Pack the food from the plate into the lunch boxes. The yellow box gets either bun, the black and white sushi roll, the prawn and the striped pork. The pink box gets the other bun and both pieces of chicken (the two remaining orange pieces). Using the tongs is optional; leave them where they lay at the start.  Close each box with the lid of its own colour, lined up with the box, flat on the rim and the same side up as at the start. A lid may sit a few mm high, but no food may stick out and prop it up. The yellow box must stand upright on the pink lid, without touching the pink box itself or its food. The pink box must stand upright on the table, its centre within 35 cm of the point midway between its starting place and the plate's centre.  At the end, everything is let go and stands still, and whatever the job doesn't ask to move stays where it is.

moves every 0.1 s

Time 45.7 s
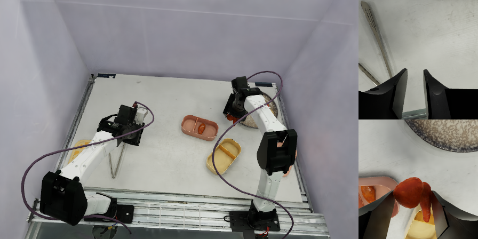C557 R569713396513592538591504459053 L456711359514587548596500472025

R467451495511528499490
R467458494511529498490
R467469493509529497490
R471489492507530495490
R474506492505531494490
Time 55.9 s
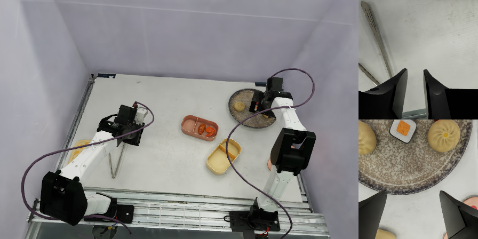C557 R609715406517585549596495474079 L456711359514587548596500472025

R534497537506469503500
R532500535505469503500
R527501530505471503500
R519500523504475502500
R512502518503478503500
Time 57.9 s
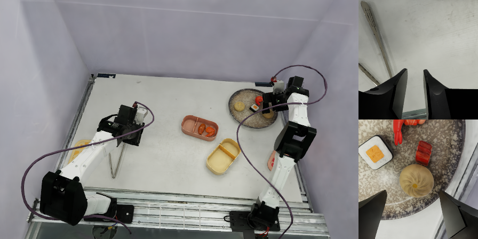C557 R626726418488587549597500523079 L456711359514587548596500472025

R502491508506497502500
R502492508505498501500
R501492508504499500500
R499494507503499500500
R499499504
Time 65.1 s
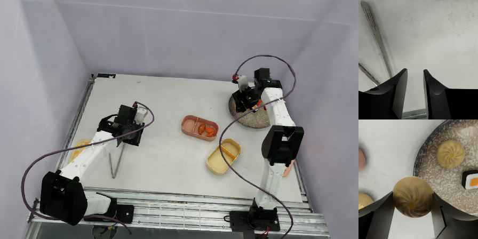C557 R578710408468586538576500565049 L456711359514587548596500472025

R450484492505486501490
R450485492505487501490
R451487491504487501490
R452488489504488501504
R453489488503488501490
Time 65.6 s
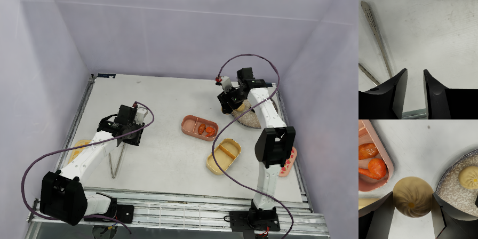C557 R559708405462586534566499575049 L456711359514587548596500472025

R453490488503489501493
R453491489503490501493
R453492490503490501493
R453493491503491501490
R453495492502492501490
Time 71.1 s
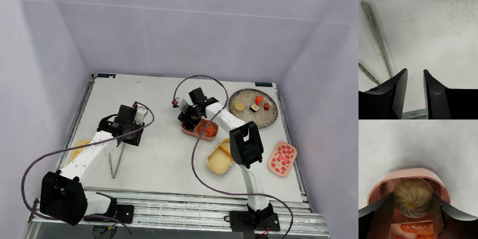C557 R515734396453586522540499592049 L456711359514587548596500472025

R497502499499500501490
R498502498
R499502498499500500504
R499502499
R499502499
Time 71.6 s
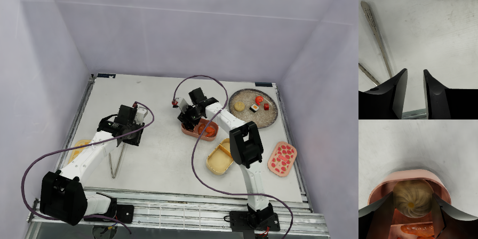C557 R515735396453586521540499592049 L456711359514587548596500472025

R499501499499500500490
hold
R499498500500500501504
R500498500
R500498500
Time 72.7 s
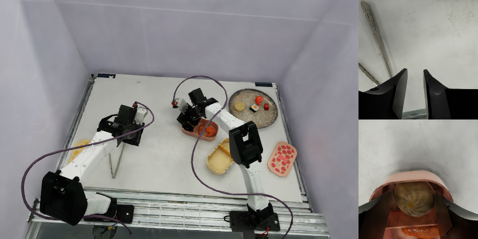C557 R514735396452586520540501592061 L456711359514587548596500472025

R500498501
R501498501
R501498501
R501490501
R501482501
R501468501
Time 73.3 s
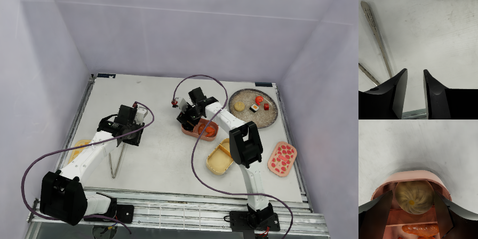C557 R514733396452585520540500592062 L456711359514587548596500472025

R502458500
R506453497501504498500
R510452494501506496500
R525461488503513491500
R538463486506519488500
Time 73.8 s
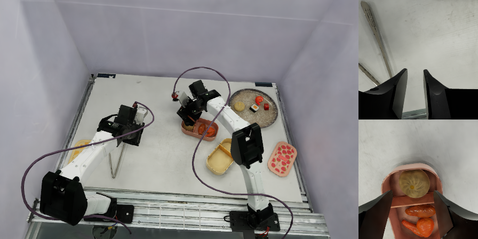C557 R516722396456587523545499590062 L456711359514587548596500472025

R548468485508523486460
R553475486509526484460
R547484494508524486463
R541492498507521487490
R537494500507519489494
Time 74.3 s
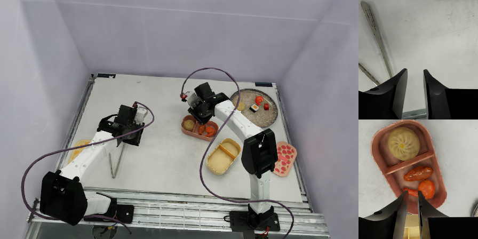C557 R530716389476591534563488577014 L456711359514587548596500472025

R536494500507517489500
R543490497508520488500
R549487496509523486500
R556487493508527484500
R560488493508529483500
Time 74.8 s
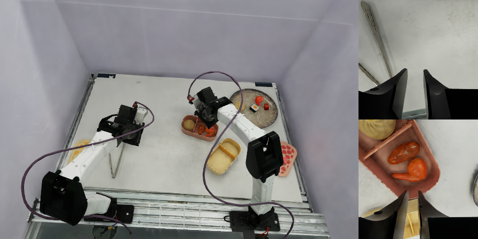C557 R541717386495592540575477562014 L456711359514587548596500472025

R564491491506530482500
R566493486505531481500
R567494484504531480500
R567493482504531480500
R567492481503530480500
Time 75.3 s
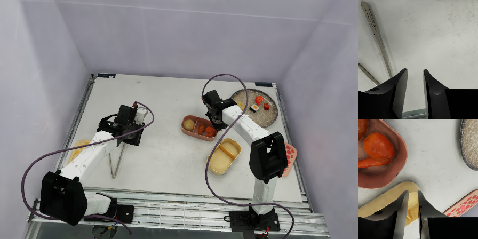C557 R558718382523589538586463535014 L456711359514587548596500472025

R567492480503530479500
R567492479502530479500
R566493478502529478500
R566495476500529477500
R566499474499529476500
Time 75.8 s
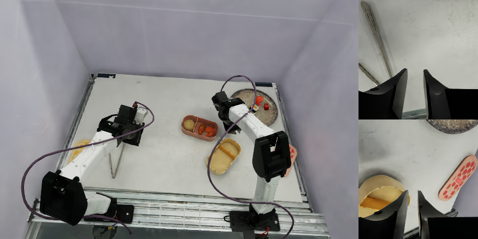C557 R576717378547583528586449505014 L456711359514587548596500472025

R566502473497528476500
R565505473495527475500
R565505472494526475500
R564504471493526475500
R561502471492525475500
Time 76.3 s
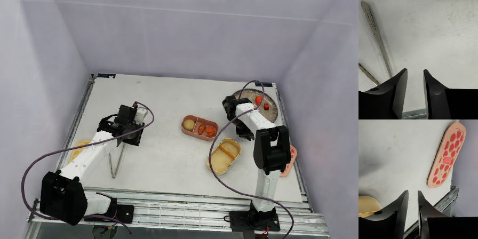C557 R595721371567574505573435481014 L456711359514587548596500472025

R556499473492522476500
R545494480494516479500
R538492483495513481500
R533491486495510483500
R531492487494509484500
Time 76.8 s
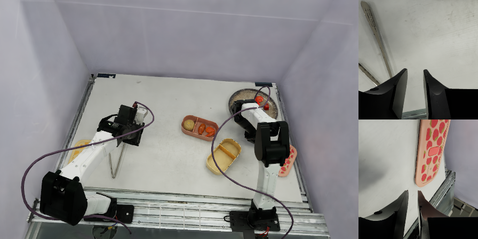C557 R607725365575565485559425470014 L456711359514587548596500472025

R530493487493508485500
R527492487493506485500
R523489489494503487500
R520490491494502488500
R519491492493502488500
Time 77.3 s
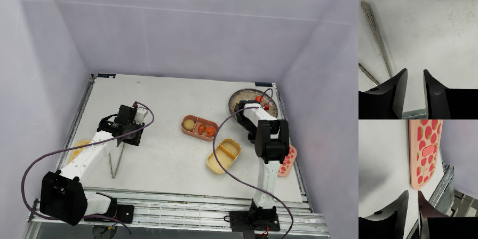C557 R611727363576560477552421467014 L456711359514587548596500472025

R519493492492503488500
R520495491492503488500
R519492491492502489500
R517489492493500490500
R515486494494498491500
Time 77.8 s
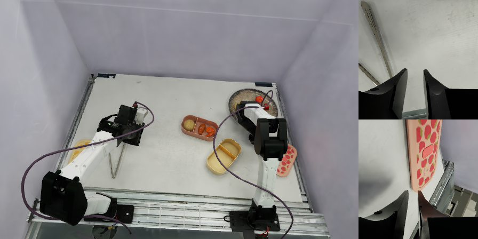C557 R613729362577557471547419466014 L456711359514587548596500472025

R514486494494497491500
R514486494494497491500
R514486494494497491500
R512487494494498492500
R510490496495498494500
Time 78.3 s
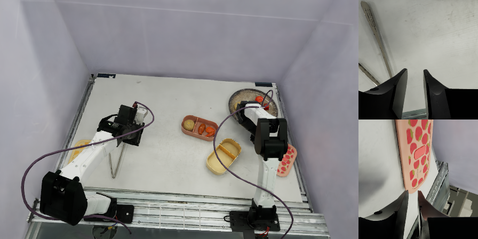C557 R615727361580552470544416469014 L456711359514587548596500472025

R506494497497498496500
R503498500
hold
hold
R499502499
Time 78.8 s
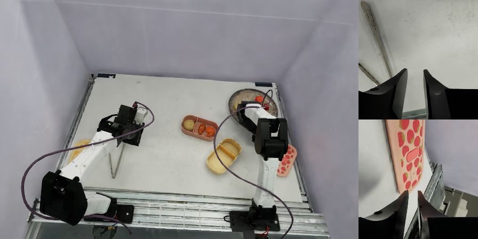C557 R617725361582549470541414471014 L456711359514587548596500472025

R499502499
R499502499
R499502499
R499502500
R499501500
R499501501
R499501501
hold
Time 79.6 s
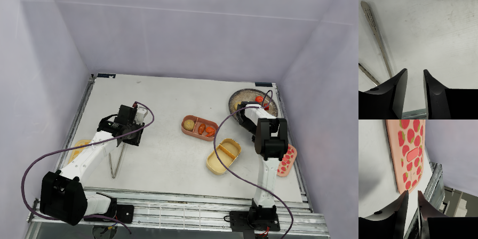C557 R617726360582549470541413471014 L456711359514587548596500472025

hold
hold
hold
R502505499
R506510497
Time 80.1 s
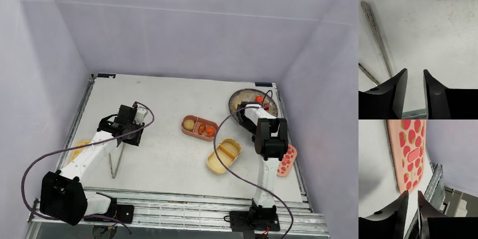C557 R617726360582549471541414471014 L456711359514587548596500472025

R506517497
R505521499
R504522502
R502525502
R502524500
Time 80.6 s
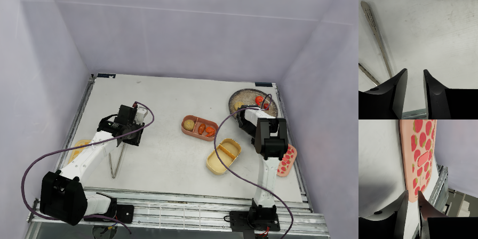C557 R618733360582550471542414471014 L456711359514587548596500472025

R502521499
R503515499
R504512498
R507509496
R509507494
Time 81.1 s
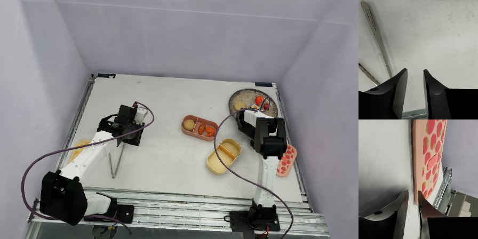C557 R618737359582550471542414471014 L456711359514587548596500472025

R508505496
R508505497
R509504498
R507504498503502500500
R507504499504502501500
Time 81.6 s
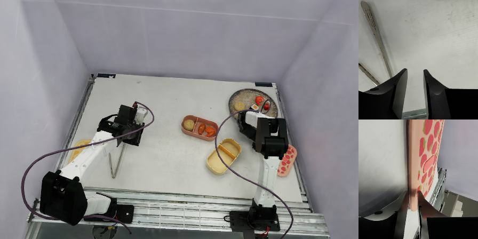C557 R621737357583547469542412477013 L456711359514587548596500472025

R507504500506503501500
R505504501506503501500
R504504502507503501500
R502504503507503501500
R501504504507502501500
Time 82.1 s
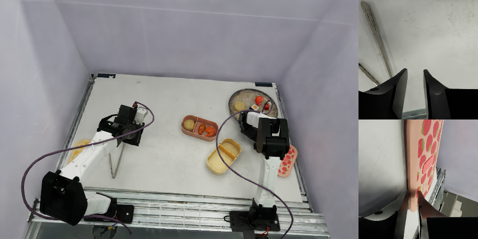C557 R622737356583547469542412477013 L456711359514587548596500472025

R501504504507502501500
R501504504507503501500
R501504504506503501500
R501504504505502501500
R499504503504502501500
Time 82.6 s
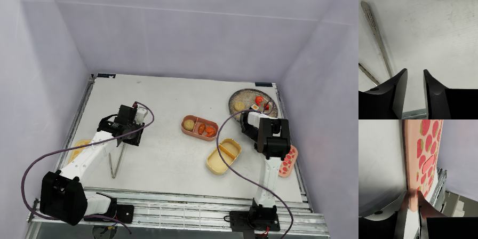C557 R623737356582548469541412475013 L456711359514587548596500472025

R499504503504501501500
R499503503503501501500
R499503503503501501500
R498503502503501501500
R498503502
R498503502
R498503502
R498503502
R499503502
R499503502
R499503502
R499503502
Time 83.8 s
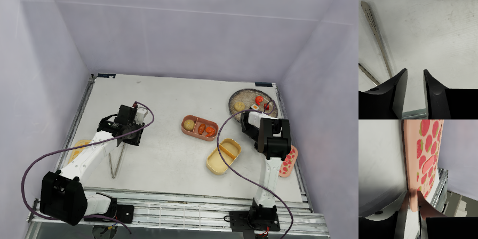C557 R623737356582549469542413473013 L456711359514587548596500472025

R499503501
R499503501
R501503500
R502504499
R503503499501500500487
R503503499500500500487
R503501498499500500491
R503500498499500500491
R502498499499500500491
R501497499
R498492499
R495486500
R494477499498500499491
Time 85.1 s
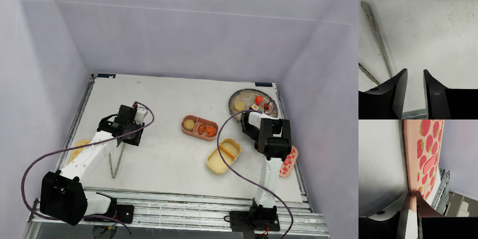C557 R623737356582549470542414472010 L456711359514587548596500472025

R493469499497500498491
R493461499497500496491
R492455497495499495491
R493449493492498494491
R494445490488497494491
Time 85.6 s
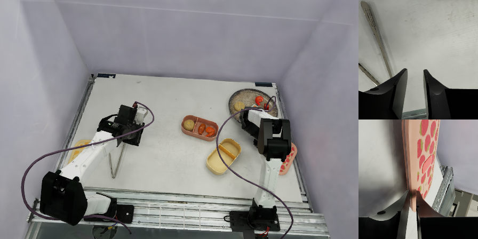C557 R620732359581551471540416463008 L456711359514587548596500472025

R498450488486497494492
R500457487486496495493
R502463486485495495494
R502465487485495496494
R502466487485495496494
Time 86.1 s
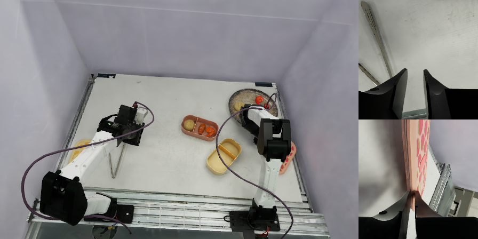C557 R619729359581550470538416462006 L456711359514587548596500472025

R502466488485495496494
R503468488485495496494
R504472489486495496495
R505477488486496496495
R505482488487497497496
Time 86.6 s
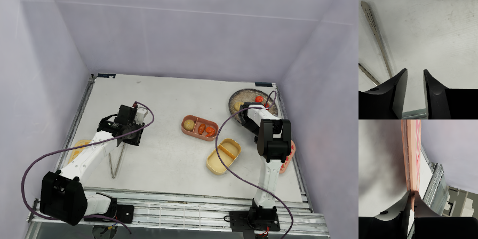C557 R619723358583547471538414467005 L456711359514587548596500472025

R504487490489498498496
R502491492491498499496
R501495494494499499496
R501498496497500500496
R500500497
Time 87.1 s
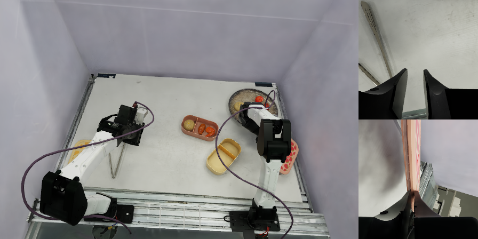C557 R620720356585543469537410475005 L456711359514587548596500472025

R499502499
R499502499
R499502499
R499502499
R499502499
R500503499
R499502499
R499502499
R500502499
R498494501500497499496
R497486502500494498496
R490480508500486496496
R484475513499478494496
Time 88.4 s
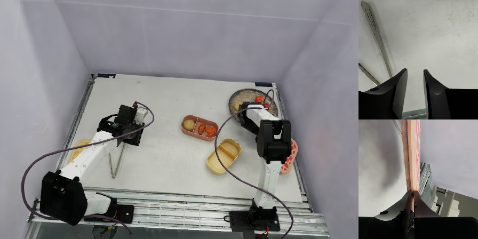C557 R618717356586543474538410477005 L456711359514587548596500472025

R478476518499473492496
R476479522500471491496
R475483523501471491496
R474485523502472490496
R471485523503472491496
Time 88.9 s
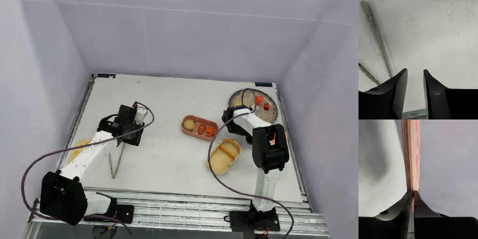C557 R606710361593536505537407492005 L456711359514587548596500472025

R468485524504471491496
R466485524504471491496
R465485524505472491496
R464486524506473492496
R464487523507475493496
